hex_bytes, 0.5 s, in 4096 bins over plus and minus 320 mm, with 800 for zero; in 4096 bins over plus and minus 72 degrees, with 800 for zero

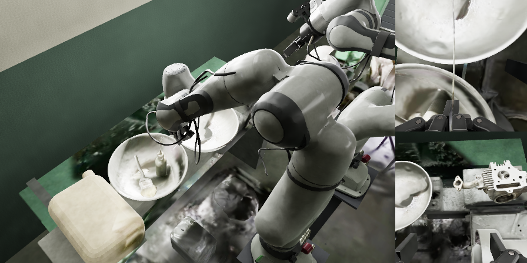R 349 672 981, -36 88 32, 68 0 73, 88. L -72 903 730, 0 100 0, 85 0 -53, 5. Camera 1070, 0 76 65, 100 0 0

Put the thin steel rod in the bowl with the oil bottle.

80080080080080080000F5408388BF7FB800554FF2
